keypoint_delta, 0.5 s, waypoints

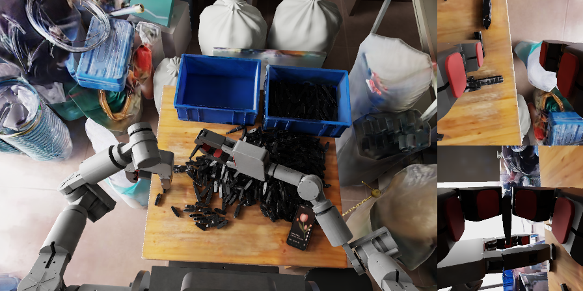R -86 1145 532, -88 18 44, 15 98 -9, 2. L -265 1246 408, -13 99 1, -97 -13 20, 106. Camera 1291, 0 91 41, 100 0 0

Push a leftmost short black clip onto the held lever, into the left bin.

R498501498501504500500495501 L536498497522517494534488495
